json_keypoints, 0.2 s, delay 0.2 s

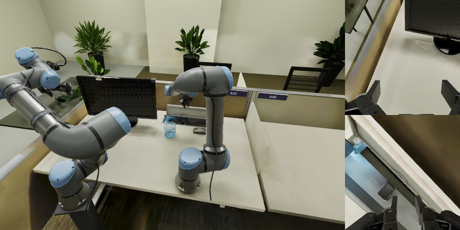R 629 -423 134, 23 -4 -97, 46 -87 15, 28. L 377 369 429, 49 0 -87, 0 -100 -1, 88. Camera -603 -123 921, 81 -12 -57, -15 -99 0
{"right": {"points": [600.8, -418.2, 250.5, 617.7, -402.2, 130.4, 639.8, -444.1, 137.5]}, "left": {"points": [318.8, 368.2, 534.2, 377.2, 315.0, 429.0, 377.5, 422.6, 429.8]}}

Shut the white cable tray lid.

{"right": {"points": [612.2, -432.4, 247.9, 628.7, -428.0, 126.8, 664.6, -456.6, 140.0]}}
